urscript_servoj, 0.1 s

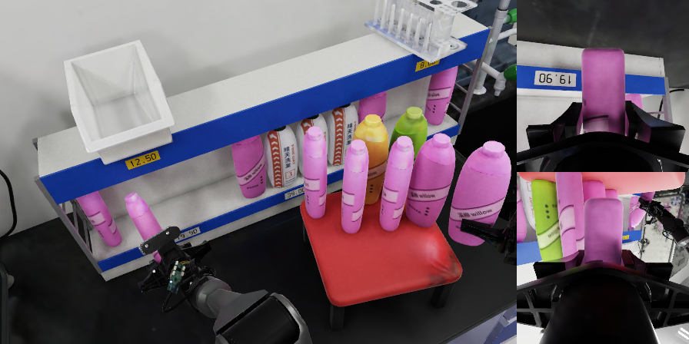R joints 40 40 -15 0 -15 1, 206 -121 273, 77 63 -10, -64 77 -1, 44. L joints 14 107 -58 1 -12 -1, 489 413 130, 82 19 -53, -23 97 0, 45. Camera -99 369 905, 67 -22 -71, -41 -91 -10
servoj([0.6968, 0.6948, -0.2589, -0.0058, -0.2602, 0.0253]) # right
rq_move(125) # right
servoj([0.2364, 1.8733, -1.0085, 0.0220, -0.2090, -0.0229]) # left
rq_move(122) # left

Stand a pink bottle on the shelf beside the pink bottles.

servoj([0.5823, 0.6204, -0.2808, -0.1306, -0.1881, 0.1503]) # right
rq_move(157) # right
servoj([0.2373, 1.8927, -1.1353, 0.0269, -0.1162, -0.0237]) # left
rq_move(155) # left
